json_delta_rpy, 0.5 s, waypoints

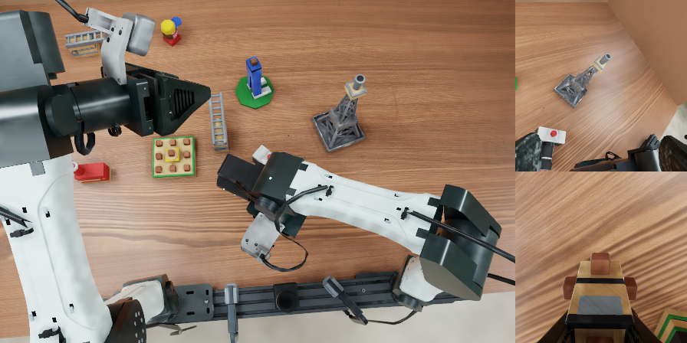R 150 5 86, -2 -4 -100, 55 83 -5, 31. L 266 130 419, 39 -79 -47, -57 -61 55, 63. Camera -4 50 883, 31 -1 -95, -7 -100 -1

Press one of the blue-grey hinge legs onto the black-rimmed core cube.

{"right": {"position": {"x": 29.9, "y": -57.1, "z": 9.6}, "rotation": {"roll": 1.9, "pitch": -1.0, "yaw": -10.8}, "grip": 0.16}, "left": {"position": {"x": 55.8, "y": -0.1, "z": -105.9}, "rotation": {"roll": 14.5, "pitch": 19.0, "yaw": 11.1}}}
